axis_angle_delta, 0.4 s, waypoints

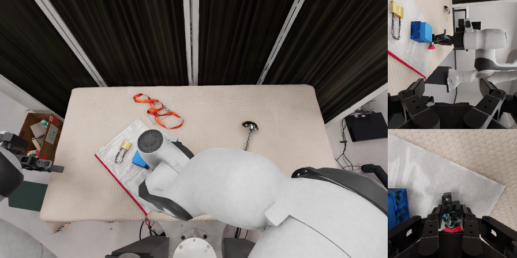R 372 138 35, -1 0 -100, -33 -94 1, 28. L 334 475 200, -8 -98 -20, -3 -20 98, 85. Camera 196 19 867, 39 1 -92, 2 -100 -1

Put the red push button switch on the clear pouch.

right position: 0.4 0.7 -0.3; rotation: 0.68 -0.32 0.66 0.7; gripper: 0.0
left position: 0.0 0.0 0.1; rotation: -0.91 0.37 0.19 0.2; gripper: 8.5
